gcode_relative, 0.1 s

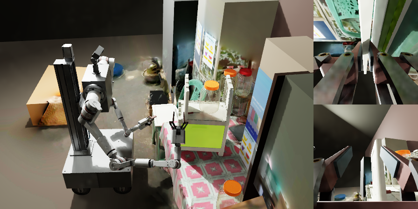R 628 -459 447, 8 77 63, 100 -10 0, 54. L 495 280 -137, 77 64 3, 2 2 -100, 10. Base. Head -7 35. Camera 447 -1847 1467, 3 83 -56, 100 -3 0

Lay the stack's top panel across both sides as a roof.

T1 G91 G1 X0.0 Y0.0 Z0.0 A0.0 B0.0 C0.0 S54.7
T2 G91 G1 X1.4 Y1.0 Z17.4 A0.6 B-1.0 C-2.5 S0.0
